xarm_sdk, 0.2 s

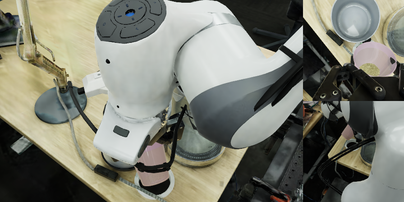R 403 314 116, 8 -15 -99, -54 -84 8, 72. Camera 217 539 587, 42 -53 -74, -79 -61 0
arm.set_servo_cartesian([402.6, 314.5, 115.8, 175.2, -8.4, -32.3])
arm.set_gripper_position(692)

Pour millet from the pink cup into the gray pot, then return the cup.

arm.set_servo_cartesian([419.2, 316.3, 118.7, 174.5, -2.5, -32.3])
arm.set_gripper_position(305)
